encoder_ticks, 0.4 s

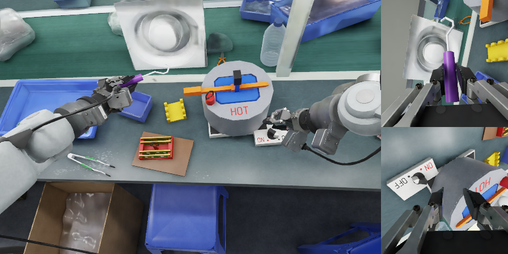R joints -108 -45 72 110 4 18 -32, 499 -78 153, 35 46 -82, 15 83 53, 34. L joints 69 36 -24 -115 -55 0 4, 574 307 259, 82 -26 -51, -57 -26 -78, 18. Camera 141 34 850, 44 15 -89, 8 -99 -12
824,1540,2869,3301,2088,2249,1689,34,2837,2460,1774,743,1428,2043,2090,18

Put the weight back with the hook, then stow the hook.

810,1513,2869,3268,1922,2375,1731,34,2805,2413,1846,784,1367,2048,2109,0
